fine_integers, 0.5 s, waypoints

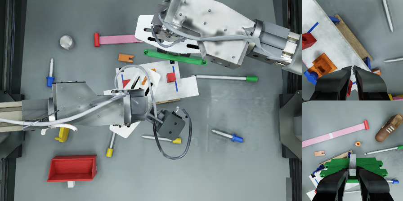R 178 -57 192, 9 -10 -99, -24 -97 8, 13. L 73 34 122, 14 -8 -99, -86 48 -16, 0. Camera 24 -4 714, 7 0 -100, 0 -100 -1
17754,-5710,19182,30287,-3573,1551,1339,7298,3385,12218,-15420,26326,-2188,0

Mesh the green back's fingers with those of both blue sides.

23189,1755,12639,31779,1725,-3259,0,7507,3482,12042,-15458,26308,-2139,0
